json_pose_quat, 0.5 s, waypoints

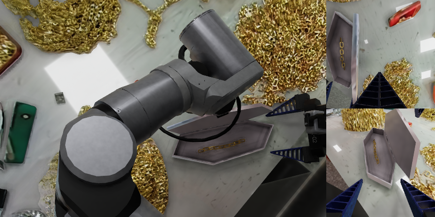R 115 -111 24, 60 61 -52, 71 -70 1, 80. L 273 -71 97, 6 -4 -100, 89 -44 7, 0. Camera 187 169 973, 15 -17 -97, -75 -66 0
{"right": {"position": [0.115, -0.111, 0.024], "rotation": [0.187, -0.802, -0.339, -0.454], "gripper": 0.080}, "left": {"position": [0.273, -0.071, 0.097], "rotation": [0.032, 0.849, 0.527, 0.013], "gripper": 0.000}}

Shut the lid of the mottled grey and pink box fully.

{"right": {"position": [0.127, -0.097, 0.012], "rotation": [0.189, -0.802, -0.341, -0.453]}}
